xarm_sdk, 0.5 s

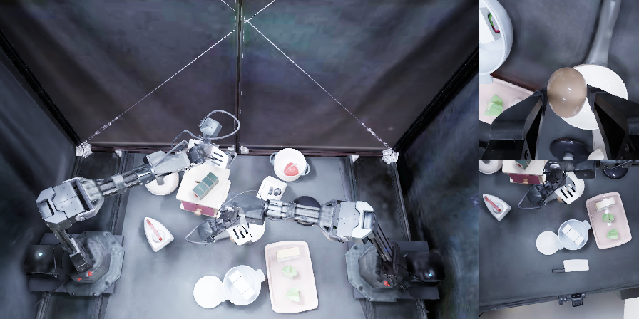R 84 -11 93, -15 -8 -99, 89 43 -17, 41. L 342 39 184, 54 -53 -66, 52 82 -24, 66. Camera -220 1 1242, 45 -1 -89, 2 -100 2
right.set_servo_cartesian([84.0, -10.7, 92.5, -170.3, 0.4, 116.1])
right.set_gripper_position(520)
left.set_servo_cartesian([341.6, 39.3, 183.9, -160.1, 45.6, 162.4])
left.set_gripper_position(835)

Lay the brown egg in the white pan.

right.set_servo_cartesian([130.0, -44.3, 88.7, -169.5, 1.8, 117.1])
right.set_gripper_position(0)
left.set_servo_cartesian([341.5, 39.1, 184.2, -160.0, 45.6, 162.4])
left.set_gripper_position(850)
